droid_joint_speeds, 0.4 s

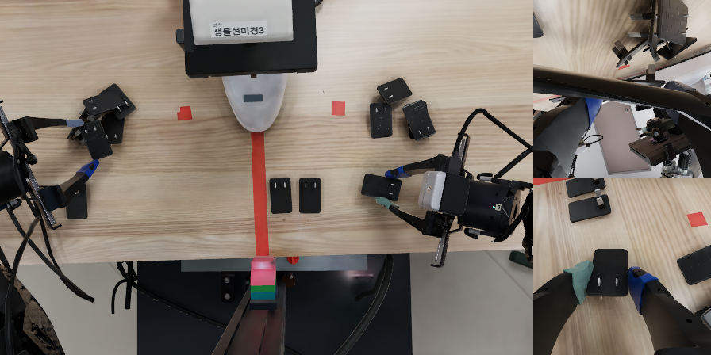R joints 14 47 -66 45 -1 27 62, 174 -166 37, 20 81 -54, 97 -24 0, 29. L joints -11 -17 -36 52 -67 44 78, 241 232 52, 43 -62 -66, 90 29 32, 50. Camera 154 -29 714, 6 3 -100, -2 -100 -3

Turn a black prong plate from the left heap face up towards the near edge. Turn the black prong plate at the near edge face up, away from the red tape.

[-0.04, 0.14, 0.04, 0.23, 0.06, 0.03, -0.10, 0.76, -0.09, 0.17, -0.37, 0.17, 0.63, -0.01, 0.36, 0.56]
